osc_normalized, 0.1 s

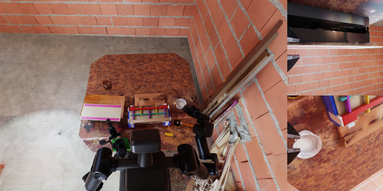R 434 -365 172, 68 25 -69, 71 -47 53, 17. L 372 291 99, 91 42 -3, 4 0 100, 24. Camera -90 4 1328, 49 -1 -87, -4 -100 -1

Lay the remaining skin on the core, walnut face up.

[0.000, 0.000, 0.000, 0.000, 0.000, 0.000, 0.66, 0.006, 0.002, -0.001, 0.000, 0.000, 0.000, 0.62]
